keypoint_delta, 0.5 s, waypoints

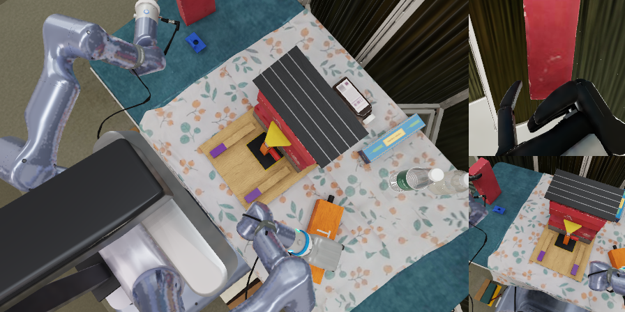R 255 1061 -88, 14 90 40, 94 0 -34, 94, tips -35 39 129, -36 148 138, -33 84 80, -50 84 71, -68 90 65. L -151 881 651, 86 -8 50, -50 0 87, 67, tips 47 48 130, 50 133 139, 39 83 80, 54 85 69, 70 91 59. Camera 1108, 0 99 16, 100 0 0

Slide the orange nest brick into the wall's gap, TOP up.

R500508500538500486462501512t499510501i499493500m500500500r500500500 L501476501496499507504497492t500500500i500500500
